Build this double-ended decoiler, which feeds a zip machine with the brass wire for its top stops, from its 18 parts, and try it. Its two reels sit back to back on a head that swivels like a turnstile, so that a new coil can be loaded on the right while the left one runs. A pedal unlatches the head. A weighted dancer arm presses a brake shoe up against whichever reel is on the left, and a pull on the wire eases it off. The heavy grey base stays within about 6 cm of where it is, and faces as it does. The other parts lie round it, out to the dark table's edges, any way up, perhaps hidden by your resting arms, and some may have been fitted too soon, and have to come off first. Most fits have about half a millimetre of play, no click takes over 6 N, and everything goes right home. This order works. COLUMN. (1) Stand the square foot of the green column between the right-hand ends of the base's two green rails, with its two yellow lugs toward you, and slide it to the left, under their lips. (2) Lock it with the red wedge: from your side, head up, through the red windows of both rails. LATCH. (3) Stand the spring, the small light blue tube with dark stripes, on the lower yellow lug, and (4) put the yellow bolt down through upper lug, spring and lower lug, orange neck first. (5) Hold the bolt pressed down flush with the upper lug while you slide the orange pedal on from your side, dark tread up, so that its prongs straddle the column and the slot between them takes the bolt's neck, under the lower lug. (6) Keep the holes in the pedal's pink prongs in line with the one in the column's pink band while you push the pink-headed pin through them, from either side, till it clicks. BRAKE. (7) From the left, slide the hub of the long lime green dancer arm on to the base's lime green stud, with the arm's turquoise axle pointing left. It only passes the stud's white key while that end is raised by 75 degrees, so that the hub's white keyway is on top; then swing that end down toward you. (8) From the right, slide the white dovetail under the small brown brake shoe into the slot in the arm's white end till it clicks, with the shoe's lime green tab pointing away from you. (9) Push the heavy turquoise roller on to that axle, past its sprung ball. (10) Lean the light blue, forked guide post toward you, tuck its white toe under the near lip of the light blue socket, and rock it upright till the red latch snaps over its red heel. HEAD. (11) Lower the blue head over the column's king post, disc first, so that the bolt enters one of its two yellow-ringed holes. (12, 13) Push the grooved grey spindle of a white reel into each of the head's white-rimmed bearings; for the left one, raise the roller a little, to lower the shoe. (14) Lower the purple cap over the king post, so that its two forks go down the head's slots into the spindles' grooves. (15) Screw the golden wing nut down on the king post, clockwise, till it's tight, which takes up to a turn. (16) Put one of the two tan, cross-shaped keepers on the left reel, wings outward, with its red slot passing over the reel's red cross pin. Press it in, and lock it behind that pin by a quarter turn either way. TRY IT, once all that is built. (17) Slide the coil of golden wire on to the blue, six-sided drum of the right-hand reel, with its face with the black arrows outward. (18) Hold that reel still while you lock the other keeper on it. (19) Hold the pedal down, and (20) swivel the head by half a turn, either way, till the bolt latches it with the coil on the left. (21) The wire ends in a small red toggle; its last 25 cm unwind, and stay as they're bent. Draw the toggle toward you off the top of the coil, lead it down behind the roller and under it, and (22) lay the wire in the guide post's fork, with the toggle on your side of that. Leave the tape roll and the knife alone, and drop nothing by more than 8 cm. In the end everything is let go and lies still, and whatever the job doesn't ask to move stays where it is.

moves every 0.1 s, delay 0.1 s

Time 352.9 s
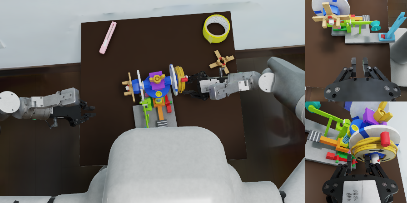C574 R525789345408539505484452586025e606709290 L455778322578561511514500401013e381698249

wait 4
R501500500
R502500500
R503501500
R504501500
R509501501
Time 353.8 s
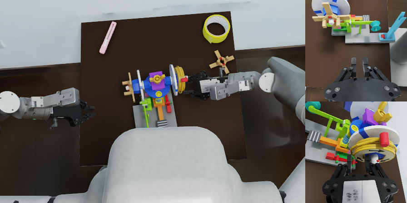C574 R525789345408538504484452586026e606709290 L455778322578561511514500401013e381698249

R515502502
R519503503
R520503504
R513500508499501500524
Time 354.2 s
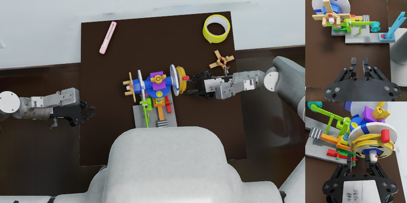C574 R530789346407537504484452586026e605709291 L455778322578561511514500401013e381698249

R506498511499501502524
R501498511500500503516
R502501507
R503501506e496507497
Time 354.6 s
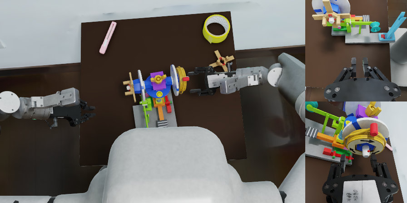C574 R531788349406534504486452587049e603711292 L455778322578561511514500401013e381698249

R503499506499501501500e496508497
R502498508499502503500
R502500507
R502500507500501501500
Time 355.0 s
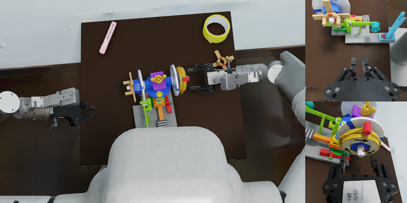C574 R530787352405532504487453587050e600713292 L455778322578561511514500401013e381698249

R503500505
R503501503
R503501501
R503501501
